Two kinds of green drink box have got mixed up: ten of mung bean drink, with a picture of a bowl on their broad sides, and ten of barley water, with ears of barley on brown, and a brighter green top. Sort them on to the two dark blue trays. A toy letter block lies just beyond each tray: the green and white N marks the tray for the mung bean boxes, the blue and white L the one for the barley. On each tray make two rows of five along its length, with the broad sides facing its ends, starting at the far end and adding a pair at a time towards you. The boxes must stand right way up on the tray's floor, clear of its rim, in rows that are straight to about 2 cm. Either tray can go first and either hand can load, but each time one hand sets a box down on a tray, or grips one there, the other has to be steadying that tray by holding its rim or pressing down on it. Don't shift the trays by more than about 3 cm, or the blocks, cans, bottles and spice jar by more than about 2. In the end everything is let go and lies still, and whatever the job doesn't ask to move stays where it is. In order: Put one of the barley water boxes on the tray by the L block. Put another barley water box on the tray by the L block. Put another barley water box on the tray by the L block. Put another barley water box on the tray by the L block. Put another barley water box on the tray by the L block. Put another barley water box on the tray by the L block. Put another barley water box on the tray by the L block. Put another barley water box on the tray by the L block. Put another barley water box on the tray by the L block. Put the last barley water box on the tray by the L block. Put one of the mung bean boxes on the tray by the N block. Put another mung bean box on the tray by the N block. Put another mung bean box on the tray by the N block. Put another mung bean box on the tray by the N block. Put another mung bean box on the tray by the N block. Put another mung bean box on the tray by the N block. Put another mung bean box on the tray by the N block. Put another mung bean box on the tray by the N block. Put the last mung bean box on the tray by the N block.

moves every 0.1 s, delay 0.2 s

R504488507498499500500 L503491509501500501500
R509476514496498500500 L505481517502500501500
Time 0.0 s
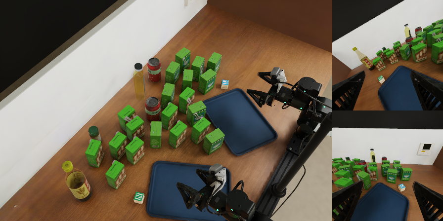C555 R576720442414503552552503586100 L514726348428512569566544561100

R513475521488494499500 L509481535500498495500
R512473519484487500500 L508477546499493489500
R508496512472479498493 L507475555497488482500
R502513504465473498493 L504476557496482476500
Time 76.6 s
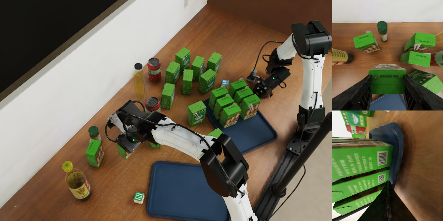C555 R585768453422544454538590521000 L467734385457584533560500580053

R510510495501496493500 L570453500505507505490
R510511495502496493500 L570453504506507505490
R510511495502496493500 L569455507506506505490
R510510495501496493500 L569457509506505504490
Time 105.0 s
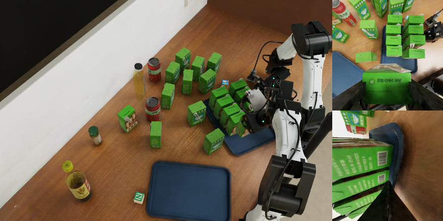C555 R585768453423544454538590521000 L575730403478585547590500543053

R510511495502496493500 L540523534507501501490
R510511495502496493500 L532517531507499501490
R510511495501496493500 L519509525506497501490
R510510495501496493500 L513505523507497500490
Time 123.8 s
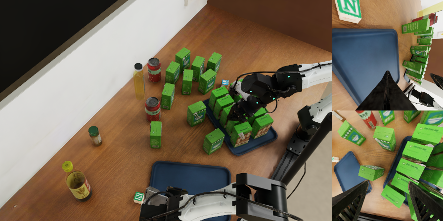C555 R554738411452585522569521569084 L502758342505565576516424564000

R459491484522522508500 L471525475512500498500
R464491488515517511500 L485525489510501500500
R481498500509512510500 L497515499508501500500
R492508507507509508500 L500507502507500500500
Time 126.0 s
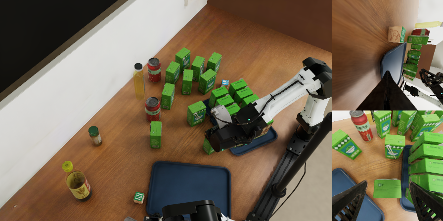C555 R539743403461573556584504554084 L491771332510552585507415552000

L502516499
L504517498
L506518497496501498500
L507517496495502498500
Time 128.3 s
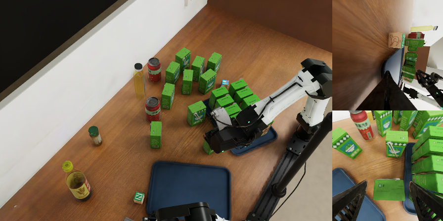C555 R538749403458572555584508554084 L489772334506546589507411545000

R504521499502498496500 L509520493491503498500
R502511499501498497500 L509520493491504498500
R501507498501499497500 L510520493491504498500
R501505498501499498500 L510520493491504498500
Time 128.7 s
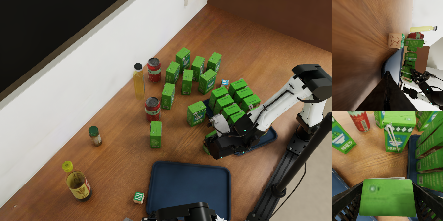C555 R539757403459573555584506554084 L489772334506545589507411545000

R501505498 L510520493491504498500
R501505498 L510520493491504498500
R501505499 L510520493491504498500
R500503499 L510520493491504498500
L510521493491504498500
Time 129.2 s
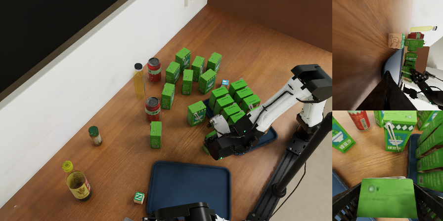C555 R540758403460573555584505555084 L489772334506545589507411545000

L510521493491504498500
L510521493491504498500
L510521492491504498500
L510521492491504498500
R499500500500500500460 L510520492491504498500
R499500500500500500460 L510520492490504498500
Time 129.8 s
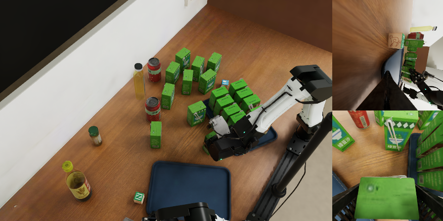C555 R540759403460573555583504555084 L489772334506545589507411544000

R498496500501500501470 L510520492490504498500
R497493501501500502479 L510521492490504498500
R491471496500500506479 L510520492490504498500
R485450491500500509479 L510520492490504498500
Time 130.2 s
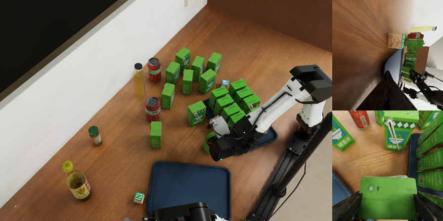C555 R540759403460573555583504555055 L489772334506545589507411544000

R471444477500495509490 L510521492490504498500
R456443466499490510490 L510521492490504498500
R446449455499482509490 L510521492490504498500
R443461449501475505490 L510521492490504498500
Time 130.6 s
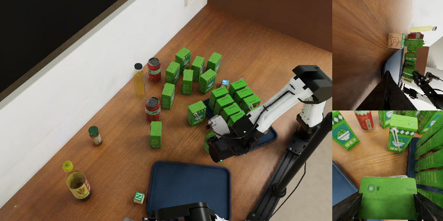C555 R535749396457573553580504560055 L489772334506545589507411544000

R444477442502469502490 L510521492490504498500
R444484437502465502490 L510521492490504498500
R445490435502462501490 L510521492490504498500
R445492435503461501490 L510521492490504498500
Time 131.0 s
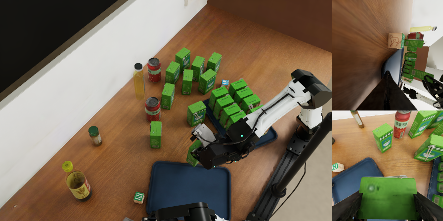C555 R517743376441572537560508580055 L489772334506545589507411544000

R446494436503463501490 L510522492490504498500
R446493435502466502490 L510522492490504498500
R453492443501473502490 L510522492490504498500
R459490451499479503490 L510522492490504498500
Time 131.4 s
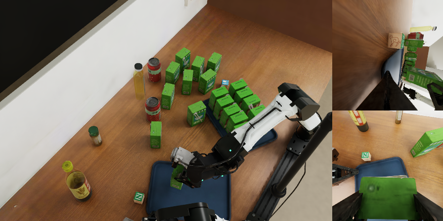C555 R501748355433573515527505596055 L489772334506545589507411544000

R468489469499488504490 L510522492490504498500
R473489482498495505490 L510522492490504498500
R481493493498498504490 L510522492490504498500
R487498498498499503490 L510521492490504498500
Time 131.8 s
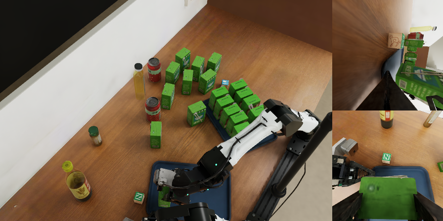C555 R491753342432574505511503599055 L489772334506545589507411544000

R487495500497500504490 L510521492490504498500
R485491502497501505490 L510521492490504498500
R488498504497501503490 L510521492490504498500
R491505504498500501490 L510521492490504498500
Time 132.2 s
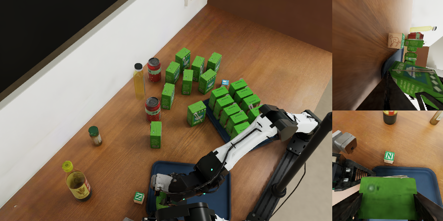C555 R491758341433574505509502600055 L489772334506545589507411544000

R493505503 L510521492490504498500
R494504504 L510521492490504498500
R494504504 L510521492490504498500
R495504504 L510521492490504498500
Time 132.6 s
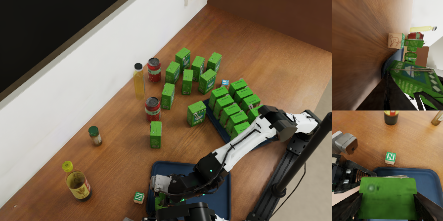C555 R490758340432574504509503600055 L489772334506545589507411544000

R494504504 L510521492490504498500
R494504504 L510521492490504498500
R495504504 L510521492490504498500
R496503504 L510521492490504498500
R498503504 L510521492490504498500
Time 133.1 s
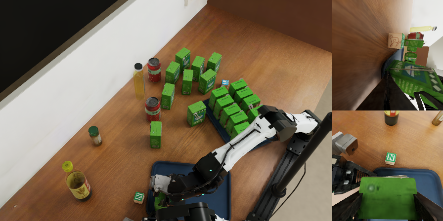C555 R489758340432573503509504600055 L489772334506545589507411544000

R498503503 L510521492490504498500
R499503503 L510521492490504498500
R500503503 L510521492490504498500
R501503502 L510521492490504498500
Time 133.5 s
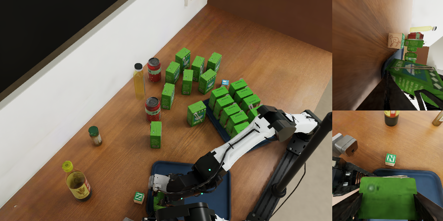C555 R488758341432573503508504600055 L489772334506545589507411544000

R501503502 L510521492490504498500
R499499500499501500526 L510520492490504498500
R497494498499501500526 L510520492490504498500
R497465496498501504518 L510520492490504498500
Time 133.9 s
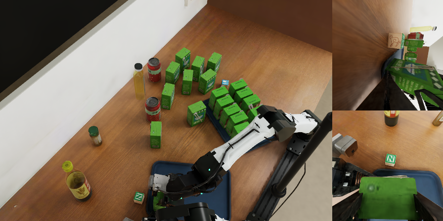C555 R488758341432573502509505600061 L489772334506545589507411544000

R498429490495500509500 L510520492490504498500
R500414488495500514500 L510520492490504498500
R504408490496500516500 L510520492490504498500
R510404493496501516500 L510520492490504498500
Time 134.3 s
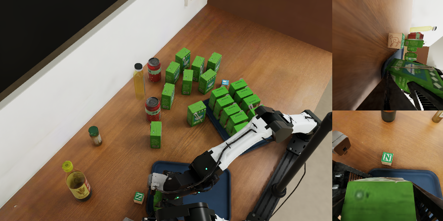C555 R488758343434575504510503599079 L489772334506545589507411544000

R518407495497501513500 L510519492490504498500
R526423517497506508500 L510519492490504498500
R530437539497510504500 L510519492490504498500
R533451558496517502500 L510519492490504498500
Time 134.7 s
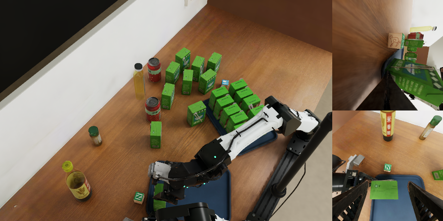C555 R489738344427569504511506599079 L489772334506545589507411544000

R533457570496521501500 L510519492490504498500
R533465574495525501500 L510518492490504498500
R533471570495526501500 L510518492490504498500
R534477568494528501507 L510518492490504498500
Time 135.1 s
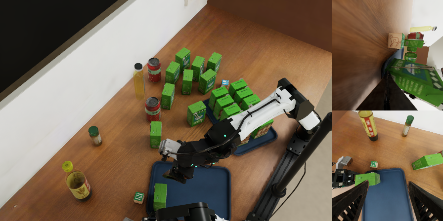C555 R498733366434573516530506595079 L489772334506545589507411544000

R535480568494530501507 L510518492490504498500
R535481570494530501508 L510518492490504498500
R535481569494530502505 L510518492490504498500
R535481568494529502500 L510518492490504498500
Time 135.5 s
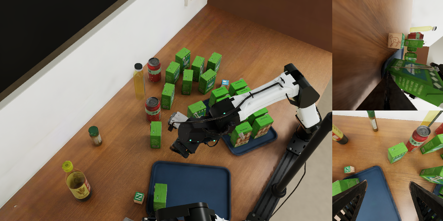C555 R507735392448579531557505582087 L489772334506545589507411544000

R536482566494527502500 L510518492490504498500
R534484565495524502500 L510518492490504498500
R534486563497520503500 L510517492490504498500
R528495550499514501500 L510517492490504498500
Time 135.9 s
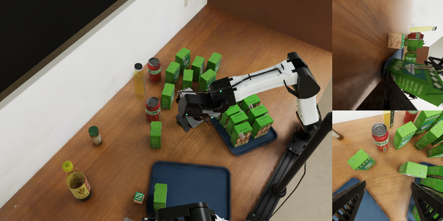C555 R516737419464583542580505560089 L489772334506545589507411544000

R523503537500509500500 L510517492490504498500
R513507517500503501500 L510517492490504498500
R509510502 L510517492490504498500
R506502495 L510517492490504498500
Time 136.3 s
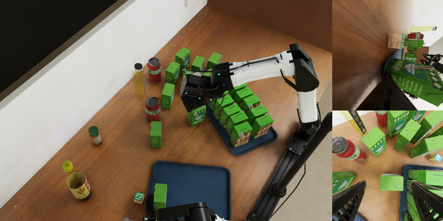C555 R523742436473585546589503546089 L489772334506545589507411544000

R506495493 L510517492490504498500
R504490494 L510517492490504498500
R503489495 L510517492490504498500
R503489495 L510517492490504498500
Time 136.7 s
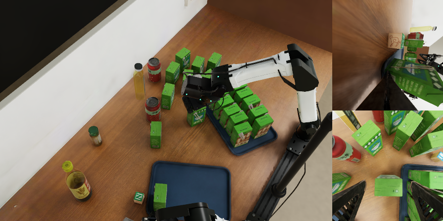C555 R524745437474585545589503546089 L489772334506545589507411544000

R503489494 L510517492490504498500
R502487495 L510517492490504498500
R501486497501499503500 L510517492490504498500
R500488498 L510517492490504498500
R500494498 L510517492490504498500
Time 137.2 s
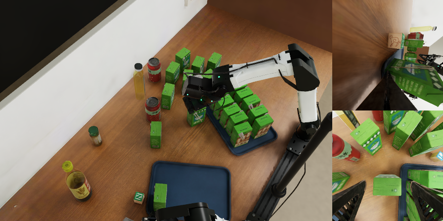C555 R525744436473585545588504547089 L489772334506545589507411544000

R501499498 L510517492490504498500
R501501499 L510517492490504498500
L510517492490504498500
L510518492490504498500
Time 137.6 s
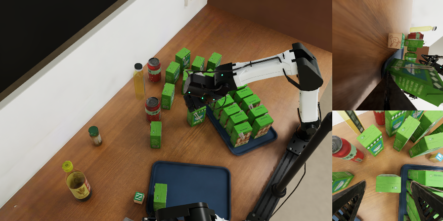C555 R525742436471584545588505547089 L489772334506545589507411544000

L510518492490504498500
L510518492490504498500
L510518492490504498500
R501511499 L510518492490504498500
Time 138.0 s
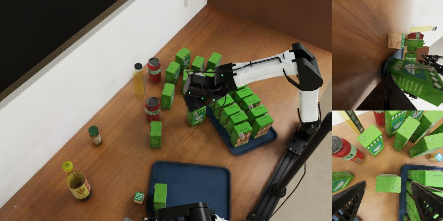C555 R525742436471584546588505547089 L489772334506545589507411544000

R501520498 L510518492490504498500
R501534498 L510518492490504498500
R500544498500501499500 L510518492490504498500
R501544499 L510518492490504498500
R501542499500501496500 L510518492490504498500
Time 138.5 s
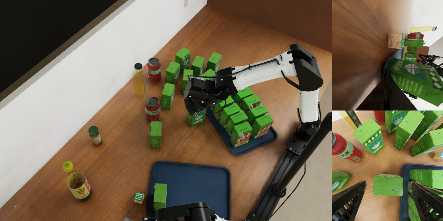C555 R525749435469583546588506548089 L489772334506545589507411544000

R502530500500501497500 L510518492490504498500
R501520500 L510518492490504498500
R500513500 L510518492490504498500
R499512500 L510518492490504498500
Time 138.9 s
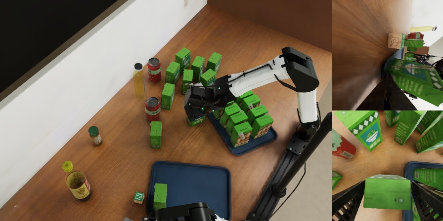C555 R526756435470583546588504548089 L489772334506545589507411544000

R499512500 L510518492490504498500
R499512500 L510518492490504498500
R500511500 L510519492490504498500
R500507500 L510519492490504498500
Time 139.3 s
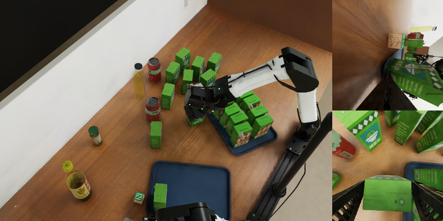C555 R525758435471583547588504548089 L489772334506545589507411544000

R500503500 L510519492490504498500
L510519492490504498500
L510519492490504498500
L510519492490504498500
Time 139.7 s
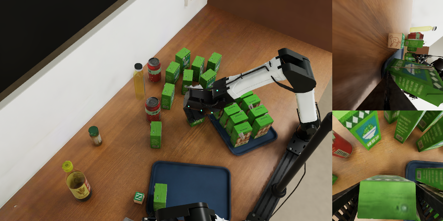C555 R525759435472584547588504547089 L489772334506545589507411544000

R500501500500500499460 L510519492490504498500
R500501500500500499460 L510519492490504498500
R498497501500500501464 L510519492490504498500
R497492502501500502477 L510519492490504498500
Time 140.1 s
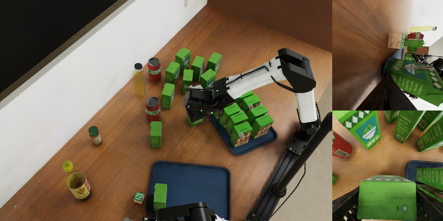C555 R525760435472584547588504547057 L489772334506545589507411544000

R492469499501501505479 L510519492490504498500
R487445497502501508479 L510519492490504498500
R477433479501494509479 L510519492490504498500
R463424464501487513490 L510519492490504498500
